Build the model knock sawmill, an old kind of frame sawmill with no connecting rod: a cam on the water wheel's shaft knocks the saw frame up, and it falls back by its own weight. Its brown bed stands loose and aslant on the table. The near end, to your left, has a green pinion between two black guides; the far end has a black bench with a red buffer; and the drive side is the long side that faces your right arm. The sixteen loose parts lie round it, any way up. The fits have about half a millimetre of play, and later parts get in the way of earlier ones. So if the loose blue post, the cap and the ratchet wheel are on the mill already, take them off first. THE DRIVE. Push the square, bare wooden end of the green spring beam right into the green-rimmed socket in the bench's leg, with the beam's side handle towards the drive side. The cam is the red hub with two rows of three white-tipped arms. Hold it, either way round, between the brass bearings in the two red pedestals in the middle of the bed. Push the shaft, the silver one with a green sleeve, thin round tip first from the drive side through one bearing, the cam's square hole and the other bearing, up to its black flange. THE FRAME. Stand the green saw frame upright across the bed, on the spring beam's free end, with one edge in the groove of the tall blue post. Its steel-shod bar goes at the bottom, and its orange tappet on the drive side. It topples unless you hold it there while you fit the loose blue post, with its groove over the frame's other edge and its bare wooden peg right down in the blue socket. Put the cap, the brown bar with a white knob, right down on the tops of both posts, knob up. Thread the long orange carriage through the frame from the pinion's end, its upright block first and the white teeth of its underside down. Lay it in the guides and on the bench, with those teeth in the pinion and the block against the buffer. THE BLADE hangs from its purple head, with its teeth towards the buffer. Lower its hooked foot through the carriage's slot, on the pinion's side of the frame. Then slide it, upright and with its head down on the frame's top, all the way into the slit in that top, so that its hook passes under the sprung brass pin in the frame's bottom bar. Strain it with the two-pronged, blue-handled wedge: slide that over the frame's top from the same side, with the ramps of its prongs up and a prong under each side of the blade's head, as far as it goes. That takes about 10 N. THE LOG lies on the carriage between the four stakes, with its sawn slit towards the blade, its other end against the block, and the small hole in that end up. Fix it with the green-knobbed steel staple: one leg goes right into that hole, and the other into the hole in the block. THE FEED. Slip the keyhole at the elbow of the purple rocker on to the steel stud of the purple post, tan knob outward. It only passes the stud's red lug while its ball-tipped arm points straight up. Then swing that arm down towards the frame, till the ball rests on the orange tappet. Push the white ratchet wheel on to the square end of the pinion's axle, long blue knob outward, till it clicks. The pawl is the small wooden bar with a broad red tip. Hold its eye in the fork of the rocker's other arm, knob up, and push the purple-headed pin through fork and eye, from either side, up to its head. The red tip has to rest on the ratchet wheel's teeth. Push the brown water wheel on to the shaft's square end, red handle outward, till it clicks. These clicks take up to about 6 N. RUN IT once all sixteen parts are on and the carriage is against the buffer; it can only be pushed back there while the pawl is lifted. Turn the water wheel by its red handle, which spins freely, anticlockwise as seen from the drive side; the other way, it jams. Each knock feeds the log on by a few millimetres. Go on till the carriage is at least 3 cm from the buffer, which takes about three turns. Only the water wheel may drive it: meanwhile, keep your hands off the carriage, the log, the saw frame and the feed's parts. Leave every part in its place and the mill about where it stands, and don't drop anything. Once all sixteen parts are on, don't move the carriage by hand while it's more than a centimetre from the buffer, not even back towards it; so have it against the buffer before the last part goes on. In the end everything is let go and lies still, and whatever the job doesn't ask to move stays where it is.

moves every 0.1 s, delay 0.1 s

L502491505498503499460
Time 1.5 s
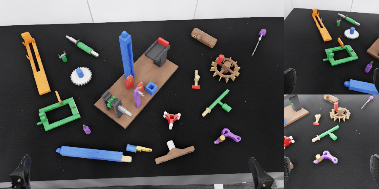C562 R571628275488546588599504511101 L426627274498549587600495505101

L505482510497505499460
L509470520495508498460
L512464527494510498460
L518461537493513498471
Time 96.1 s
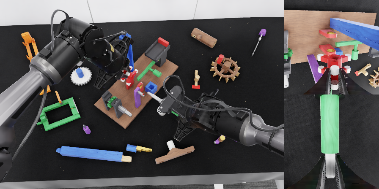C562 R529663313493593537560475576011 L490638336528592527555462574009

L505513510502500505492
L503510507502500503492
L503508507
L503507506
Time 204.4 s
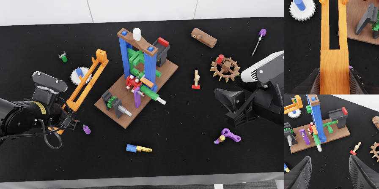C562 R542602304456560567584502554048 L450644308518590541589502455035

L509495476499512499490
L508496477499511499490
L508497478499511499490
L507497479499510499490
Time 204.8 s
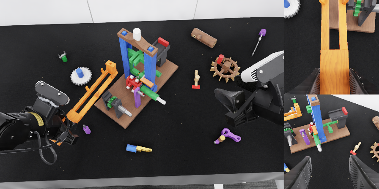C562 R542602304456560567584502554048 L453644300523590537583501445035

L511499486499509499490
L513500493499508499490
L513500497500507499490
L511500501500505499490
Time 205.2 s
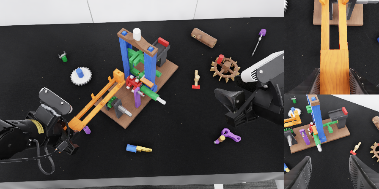C562 R542602304456560567584502554048 L455644296526590534578501438035

L511500505
L511500507
L511499508
L510499508
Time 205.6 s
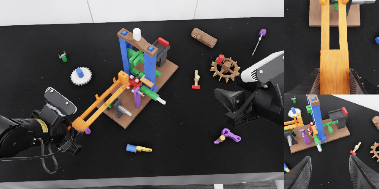C562 R542602304456560567584502554048 L457645297527590533577501436035

L508498506
L507497504
L506497502
L505497502
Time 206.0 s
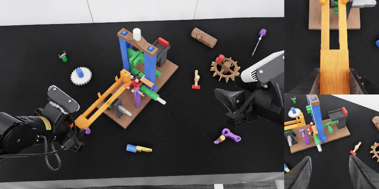C562 R542602304456560567584502554048 L458646299527590534577501436035

L505497502
L505497502
L504497501
L503497500
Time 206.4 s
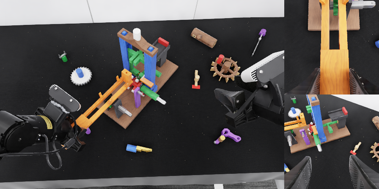C562 R542602304456560567584502554048 L458646299527590533577501436035

L502498500
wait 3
L502500502
L503500505
L504500505
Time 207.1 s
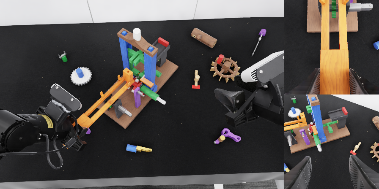C562 R542602304456560567584502554048 L459645300528590533576500435035

L504500506500499499490
L505500507
L505499507
L505499508501499498490
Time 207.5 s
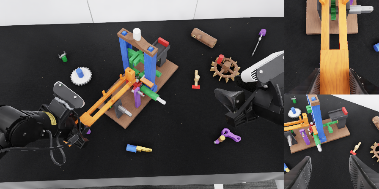C562 R542602304456560567584502554048 L461646301528590532576499435035

L506499508
L505499508
L505499508
L506499509502500498490
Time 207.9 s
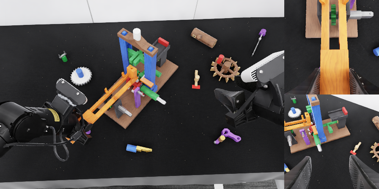C562 R542602304456560567584502554048 L462646303529590532577499436035

L506499508
L506499508
L506499508
L505499508
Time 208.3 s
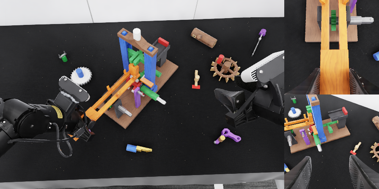C562 R542602304456560567584502554048 L464646305530590533577498436035

L505499508
L506498508
L505498508
L505499508
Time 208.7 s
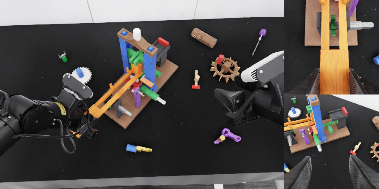C562 R542602304456560567584502554048 L465646307530590532576498435035

L505499509
L505499508
L505499508
L505499508502499499490
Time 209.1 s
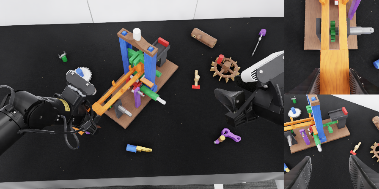C562 R542602304456560567584502554048 L467646309530590532576498435035

L504499508
L505499509
L505499509
L504499508503500499490
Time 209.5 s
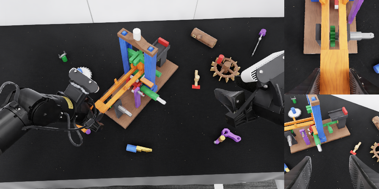C562 R542602304456560567584502554048 L469646311531589533576497436035

L504498508503500499490
L505498509503500499490
L505499508
L505499509
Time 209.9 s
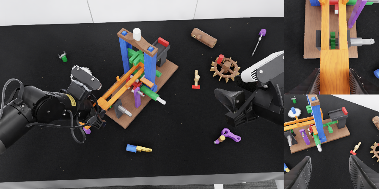C562 R542602304456560567584502554048 L470646313531589534576497436035

L505499509503500499490
L504498508503499499490
L505498508503499499490
L505498509503500499490
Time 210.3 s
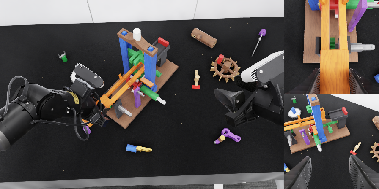C562 R542602304456560567584502554048 L472646314532588535577497436035

L504498509503500499490
L504498509
L505497509
L504497509
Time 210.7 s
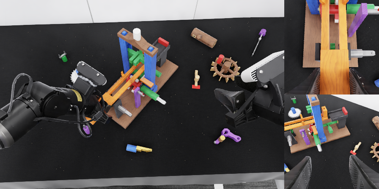C562 R542602304456560567584502554048 L473646316533588535577497436035

L504497509
L504498509
L504498508
L504498508
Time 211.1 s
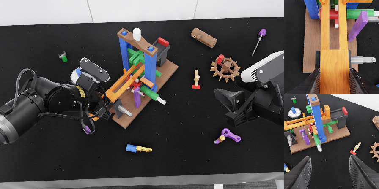C562 R542602304456560567584502554048 L475646319533587535576497436035

L504498508
L504498508
L504498508
L504498508
